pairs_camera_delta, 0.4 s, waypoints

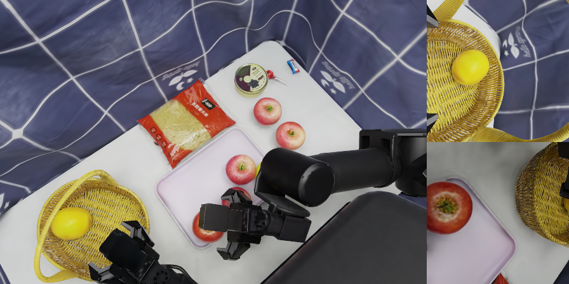R 17 191 711, -49 23 84, 9 -95 31, 107. L -227 221 657, -76 -16 63, 53 -72 45, 93. Camera 832, 0 -31 -95

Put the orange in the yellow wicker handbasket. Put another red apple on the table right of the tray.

R: position x=-6 y=+4 z=-2 rotation rx=+0.1 ry=-0.5 rz=-1.4 grip=-1 | L: position x=+0 y=+0 z=+0 rotation rx=-0.1 ry=+0.0 rz=-0.1 grip=+1
